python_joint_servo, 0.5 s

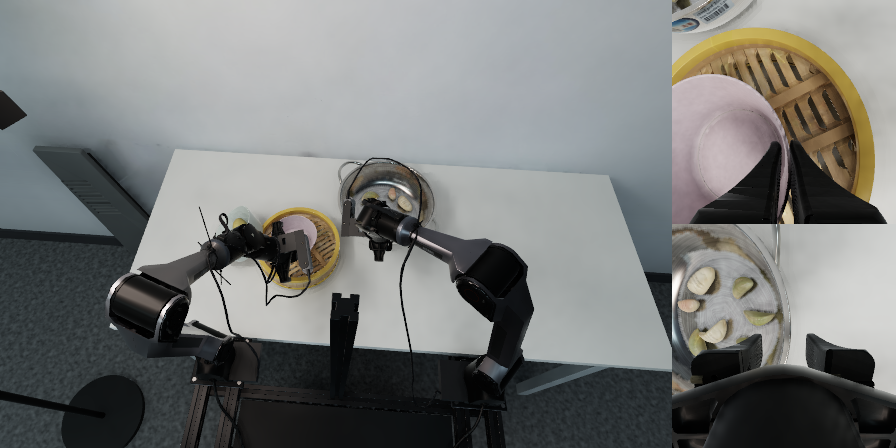R joints 49 109 -77 -26 61 -26, 310 -64 109, 32 -19 -93, -94 0 -33, 39. L joints -20 78 -31 -45 26 97, 245 147 98, 33 -41 -85, -94 -24 -25, 5. Camera -188 26 981, 52 3 -86, 8 -100 1
right.servo_j([0.852, 1.901, -1.346, -0.456, 1.061, -0.449])
right.gripper.move(0.039)
left.servo_j([-0.346, 1.355, -0.538, -0.791, 0.460, 1.694])
left.gripper.move(0.005)

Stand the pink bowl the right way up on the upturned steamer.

right.servo_j([0.850, 1.903, -1.347, -0.462, 1.066, -0.447])
right.gripper.move(0.038)
left.servo_j([-0.350, 1.365, -0.531, -0.779, 0.439, 1.676])
left.gripper.move(0.000)
